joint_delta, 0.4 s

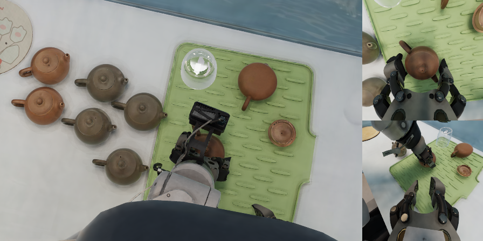R joints -108 -29 49 -121 -66 8 -7, 237 -93 84, 61 69 -38, 75 -66 0, 29. L joints 80 -86 -42 -100 91 39 -68, 345 5 24, 49 -7 -87, -15 -99 0, 84. Camera 179 18 1012, 22 5 -97, 22 -98 0

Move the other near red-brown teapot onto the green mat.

R500500500500500500500499 L500500500500500495500514
